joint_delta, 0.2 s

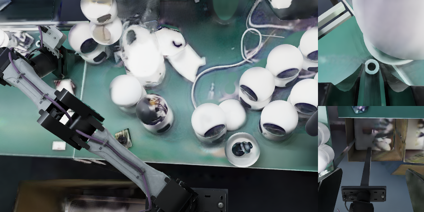R joints -12 86 110 -86 -6 -9, 279 -391 311, 49 -1 -87, -2 -100 0, 87. L joints 54 160 146 -79 59 94, 406 679 19, 67 -53 -51, -62 -78 -1, 19. Camera -2 215 1060, 23 19 -95, 4 -98 -18

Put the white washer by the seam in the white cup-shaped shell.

R500500500500500500501 L501493487503497501481
